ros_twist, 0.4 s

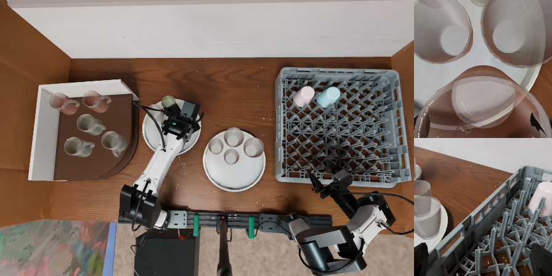R 215 -334 207, 83 50 -25, 52 -85 0, 72. L 371 168 144, 28 18 -94, 54 -84 0, 71. Camera 146 7 1042, 20 7 -98, 3 -100 -6

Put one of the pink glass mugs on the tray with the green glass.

right_twist: {linear: {x: 0.000, y: 0.000, z: 0.000}, angular: {x: 0.00, y: 0.00, z: 0.00}}
right_gripper: {position: 0.073}
left_twist: {linear: {x: 0.003, y: 0.002, z: -0.117}, angular: {x: 0.00, y: 0.02, z: -0.01}}
left_gripper: {position: 0.060}
